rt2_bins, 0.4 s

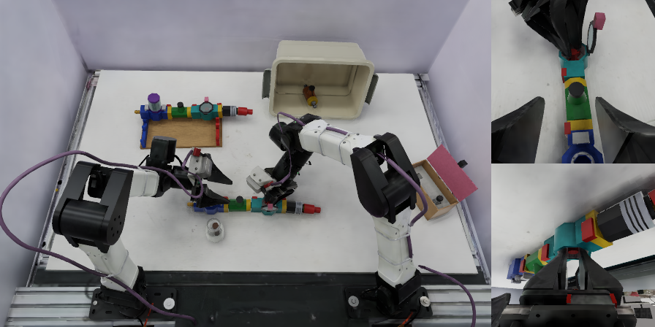R 258 -28 43, -46 51 -73, -75 -66 1, 17. L 267 87 86, -6 -98 -17, -100 6 0, 50. Camera -184 49 954, 52 -1 -85, -1 -100 1

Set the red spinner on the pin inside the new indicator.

0 128 119 152 141 136 105 212 128 128 128 128 128 128 120
